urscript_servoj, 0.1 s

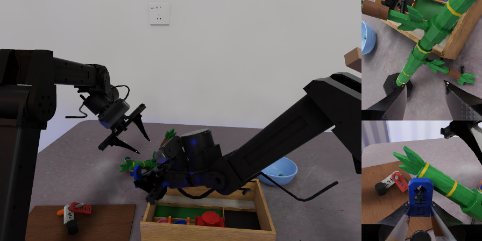R joints 51 112 62 28 -25 -11, 284 153 120, 20 91 -36, 98 -22 0, 23. L joints 0 118 104 -74 44 150, 408 186 148, 1 -70 -72, -51 61 -60, 41. Camera -195 -17 478, 92 14 -38, 15 -99 0
servoj([0.8881, 1.9537, 1.0817, 0.4870, -0.4303, -0.1971]) # right
rq_move(188) # right
servoj([0.0041, 2.0624, 1.8153, -1.2934, 0.7742, 2.6172]) # left
rq_move(136) # left

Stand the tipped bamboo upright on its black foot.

rq_move(217) # right
servoj([-0.0612, 2.2591, 1.9685, -1.2232, 0.8702, 2.8355]) # left
rq_move(134) # left
